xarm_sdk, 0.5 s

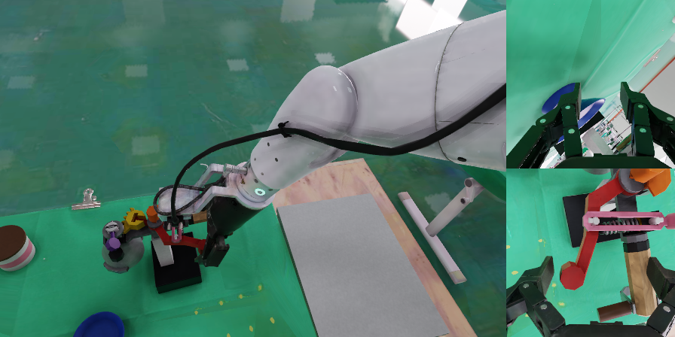R 530 -46 207, 23 35 -91, 97 -10 21, 96. L 391 248 52, 81 -12 -57, 54 55 64, 43. Camera 220 -48 763, 63 -19 -75, -20 -98 7
right.set_servo_cartesian([530.1, -45.9, 207.2, 167.1, -21.4, 88.7])
right.set_gripper_position(850)
left.set_servo_cartesian([390.7, 248.1, 51.5, 131.9, 30.8, 106.2])
left.set_gripper_position(377)

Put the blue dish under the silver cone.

right.set_servo_cartesian([530.2, -46.2, 207.1, 167.1, -21.3, 88.6])
right.set_gripper_position(847)
left.set_servo_cartesian([386.0, 223.1, 58.4, 124.1, 13.5, 92.1])
left.set_gripper_position(371)
